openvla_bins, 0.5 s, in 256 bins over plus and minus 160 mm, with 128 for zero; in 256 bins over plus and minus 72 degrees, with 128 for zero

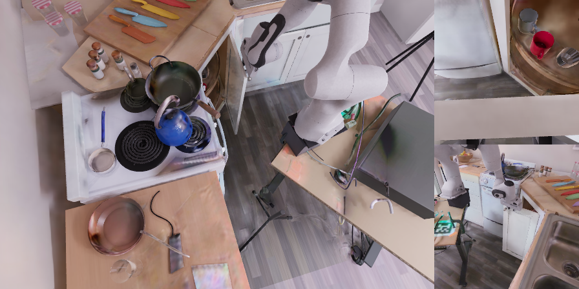R 151 -425 1403, -27 42 86, -21 -90 38, 39. Camera 1027, 0 -37 -93

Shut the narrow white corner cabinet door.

83 131 129 128 129 153 128
